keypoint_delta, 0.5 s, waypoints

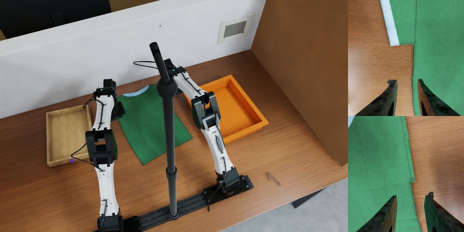R -25 1109 863, -14 94 32, 98 8 18, 28. L -287 1107 704, -5 99 15, 90 -2 43, 27. Camera 1187, 0 84 54, 100 0 0

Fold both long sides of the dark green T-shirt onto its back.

R501499503514510465500505480 L504505521503500492511502496
